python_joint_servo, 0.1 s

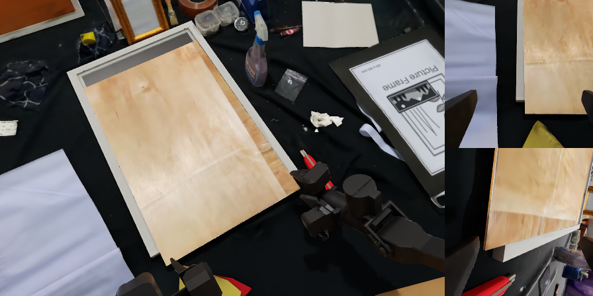R joints 11 91 37 20 -5 -93, 405 -134 75, 79 25 -56, 54 16 83, 86. L joints 1 70 73 -45 -1 -1, 351 239 275, 75 2 -66, 4 -100 1, 86. Camera 276 145 828, 37 -19 -91, -46 -89 0
right.servo_j([0.198, 1.594, 0.646, 0.347, -0.088, -1.625])
right.gripper.move(0.086)
left.servo_j([0.020, 1.225, 1.282, -0.778, -0.010, -0.018])
left.gripper.move(0.086)

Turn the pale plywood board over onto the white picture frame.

left.servo_j([-0.008, 1.249, 1.255, -0.720, -0.019, -0.113])
